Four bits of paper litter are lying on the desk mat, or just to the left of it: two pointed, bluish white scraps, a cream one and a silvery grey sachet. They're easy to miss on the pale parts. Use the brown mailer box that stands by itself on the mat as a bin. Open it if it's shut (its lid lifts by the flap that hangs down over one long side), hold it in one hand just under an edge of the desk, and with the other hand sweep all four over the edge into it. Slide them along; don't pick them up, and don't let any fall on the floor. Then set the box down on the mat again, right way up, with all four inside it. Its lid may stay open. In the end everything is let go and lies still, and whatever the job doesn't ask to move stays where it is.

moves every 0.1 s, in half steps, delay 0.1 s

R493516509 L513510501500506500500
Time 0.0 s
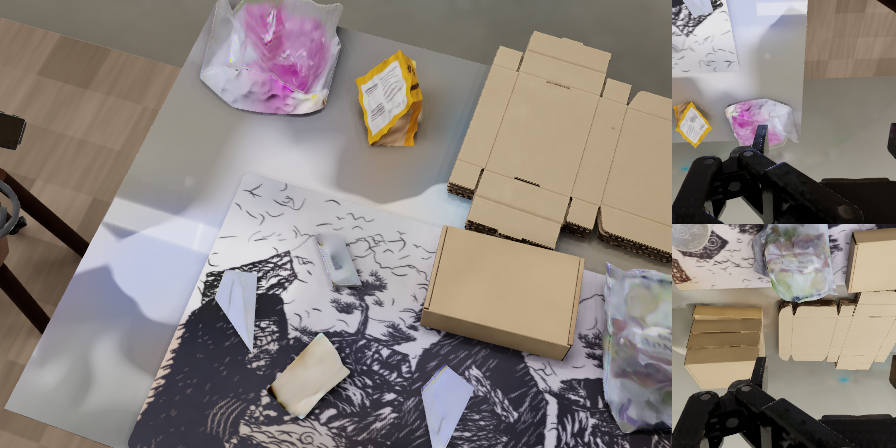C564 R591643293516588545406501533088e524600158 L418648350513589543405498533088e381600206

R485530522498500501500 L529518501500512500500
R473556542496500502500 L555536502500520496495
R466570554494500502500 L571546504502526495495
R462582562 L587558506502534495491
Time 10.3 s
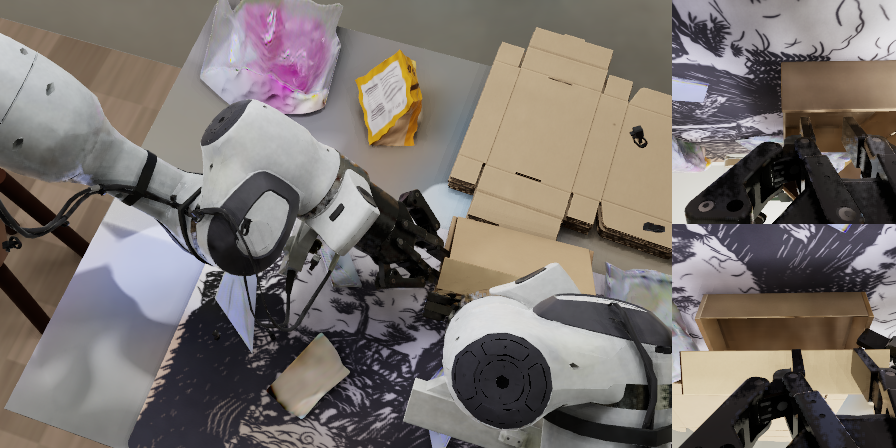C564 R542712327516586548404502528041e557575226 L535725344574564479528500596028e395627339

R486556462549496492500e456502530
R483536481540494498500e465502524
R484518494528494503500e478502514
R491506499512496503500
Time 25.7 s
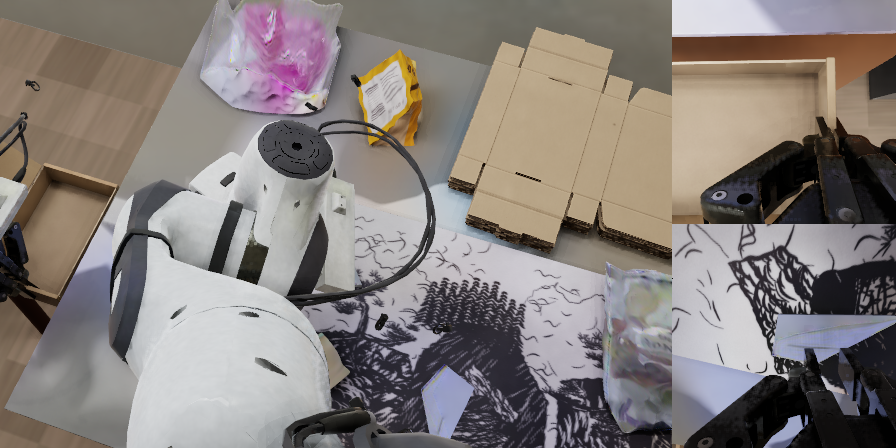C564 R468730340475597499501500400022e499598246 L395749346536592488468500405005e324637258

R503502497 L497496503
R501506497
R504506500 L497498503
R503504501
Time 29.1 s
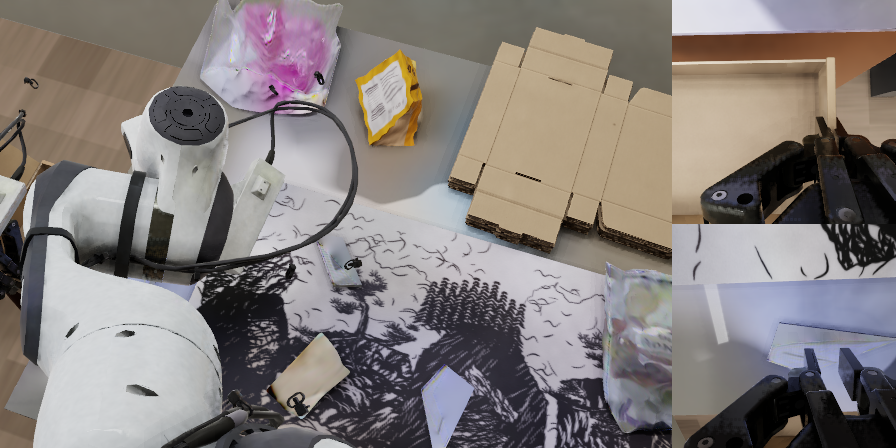C564 R443731357475597508467500406022e486615249 L394748347536593488468500405005e324637257

hold
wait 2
R491518508500494500500 L503502501499500492495
R481538517500490500500 L505504502496500486495
R486544517500494500500 L504508500494500481495
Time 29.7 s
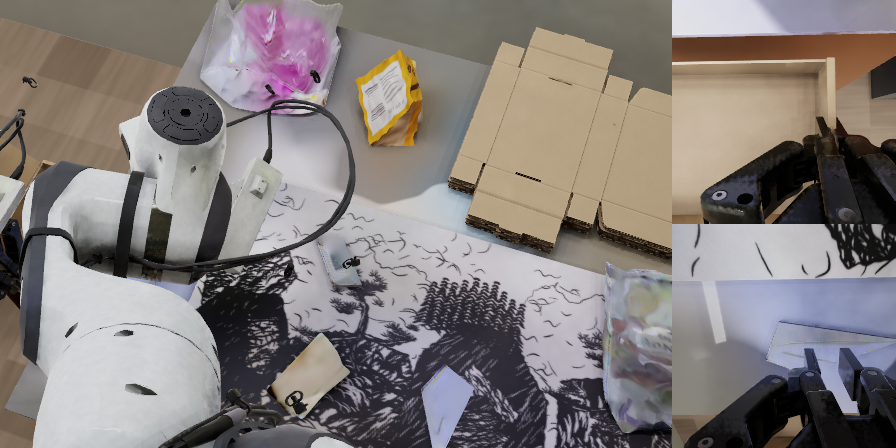C564 R442733358475597507470500405022e486616250 L395748347538592488468501405005e324639257

R495532509 L504508500493502483495
R497510499 L505504502495500483495
R497506499 L505504502495500483495
R498510501 L503504501495500489495
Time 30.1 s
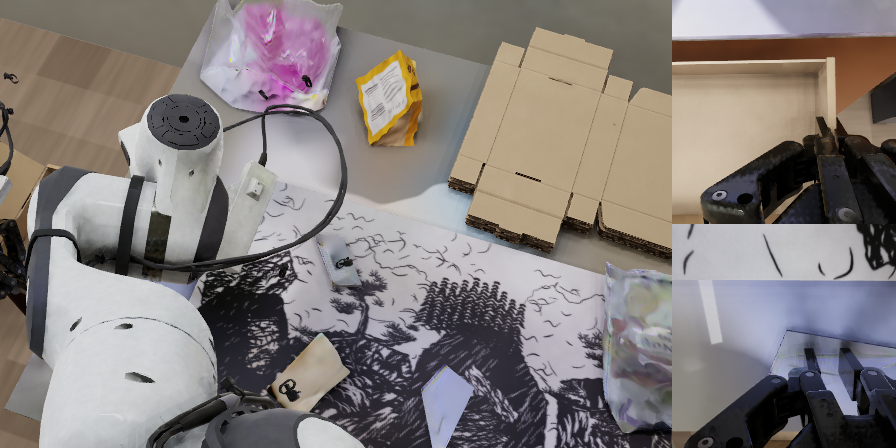C564 R441739359475597507471499404022e484622253 L396749347549586484468501405005e323645256

R496510502
R479510507
R462510512500504500500
R435510521500506500500
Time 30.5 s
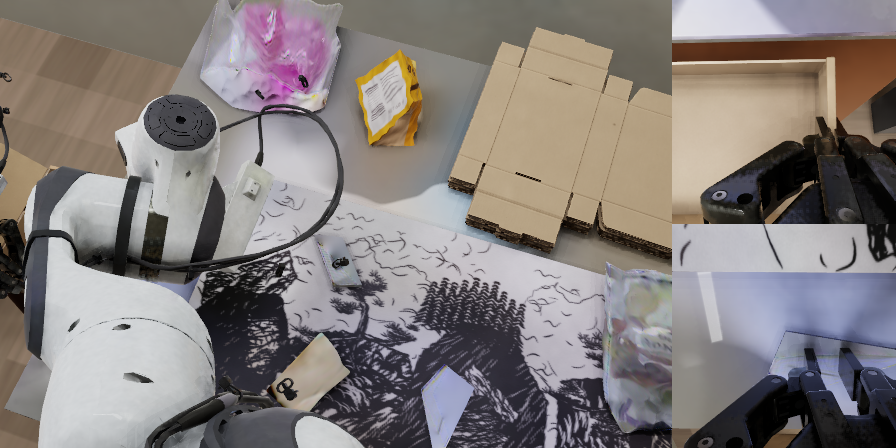C564 R438739360475596507471500404022e484624254 L396750347552584483468501405005e322647256

R424510526499508498500
R403510533499510498500
R390510539499510498500
R387492542504506515500
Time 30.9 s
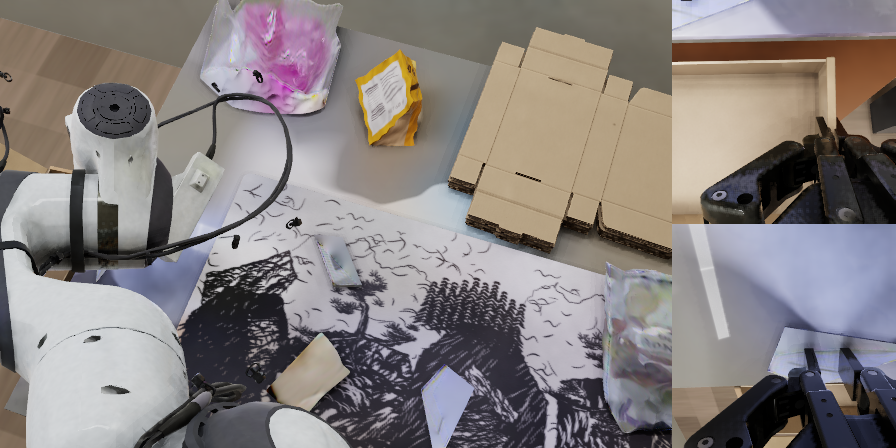C564 R424739365475597509466500406022e482632256 L396750347552584483468500405005e322646256

R396474541511502530500
R431458532511500530500
R452452514509498520500
R478474505504500509500
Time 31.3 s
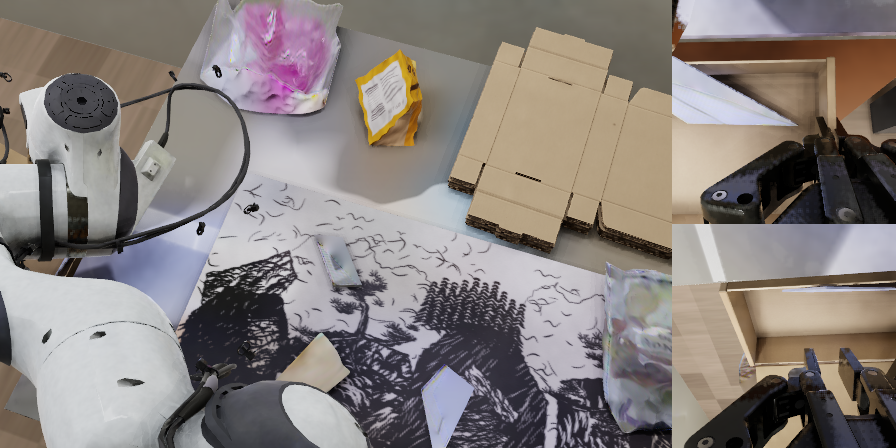C564 R402733373460591515463500407022e483643262 L396750347552584483468500405005e322646256

R494492502
R504504498
hold
hold
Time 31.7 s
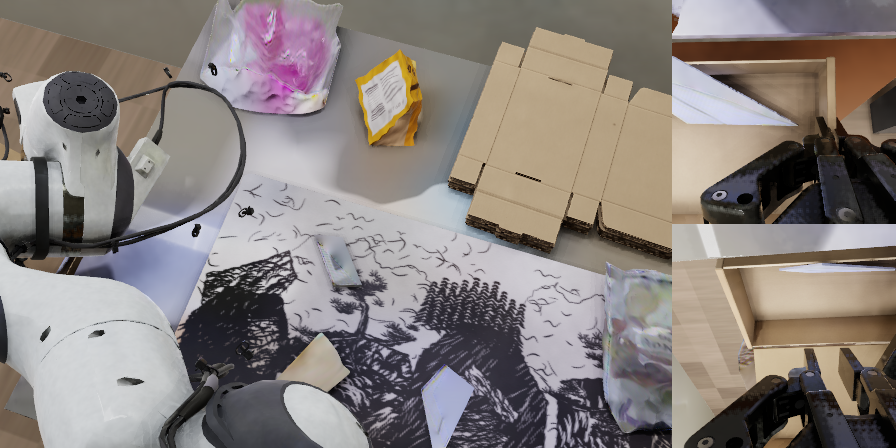C564 R401731373458589516463500407022e483642262 L396750347552584483468500405005e322646256

hold
hold
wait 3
R523496483
R547490469
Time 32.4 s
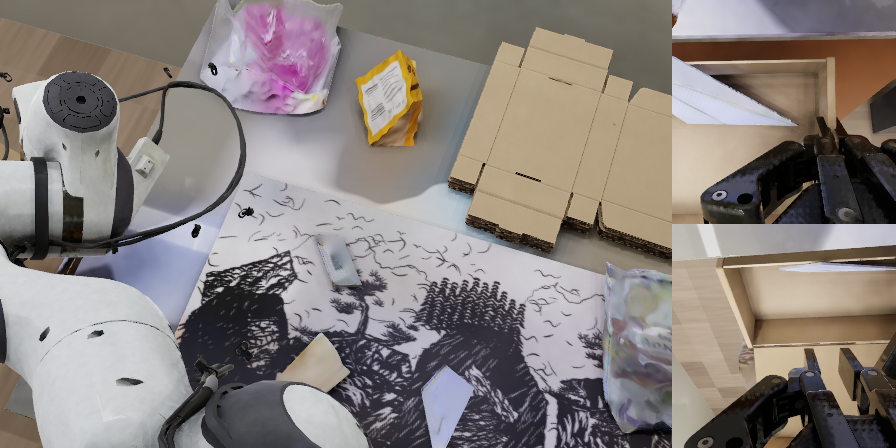C564 R401731373458589517463500407022e483640261 L396750347552584483468500405005e322646256

R583482440
R599478427
R613486419499502498500
R614488420497504497500
